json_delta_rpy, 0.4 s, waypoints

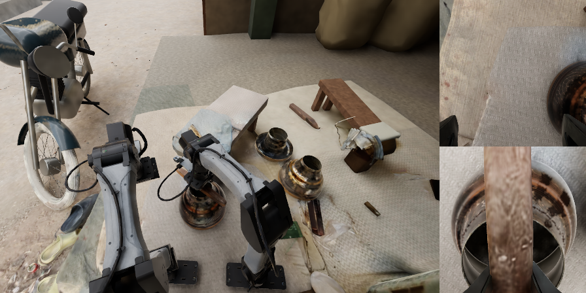R 259 63 170, 10 14 -98, 81 -58 0, 25. L 220 247 266, 37 20 -91, 40 -91 -3, 79. Camera -120 -28 802, 67 3 -74, 5 -100 1

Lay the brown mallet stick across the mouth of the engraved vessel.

{"right": {"position": {"x": -0.8, "y": -4.3, "z": -9.1}, "rotation": {"roll": -0.6, "pitch": 1.0, "yaw": -0.1}, "grip": 0.46}, "left": {"position": {"x": -0.1, "y": 0.0, "z": -0.1}, "rotation": {"roll": 0.0, "pitch": 0.1, "yaw": -0.1}}}
